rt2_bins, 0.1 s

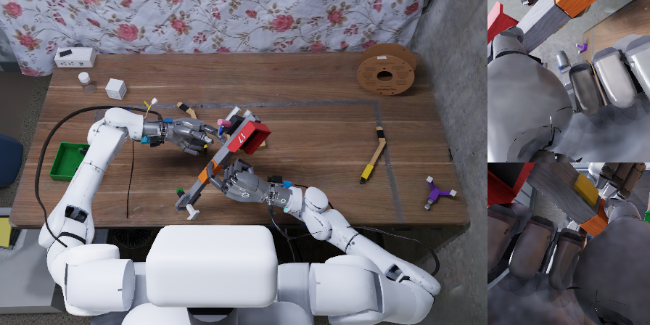R 409 42 233, 83 55 -3, 36 -58 -73, 25, tips -53 -146 234, -51 -181 235, -23 -145 131, -4 -146 130, 13 -153 123. L 457 46 261, -71 -69 17, 36 -55 -75, 47, tips -65 144 219, -64 201 218, -29 158 121, -10 158 117, 5 162 110. Camera -166 -42 1252, 50 1 -87, 1 -100 0

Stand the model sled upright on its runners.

0 130 125 127 128 137 123 255 128 128 128 128 128 128 128 128 128 128 128 128 128 128 128 130 137 127 138 119 128 119 128 128 128 128 128 128 128 128 128 128 128 128 128 128 128
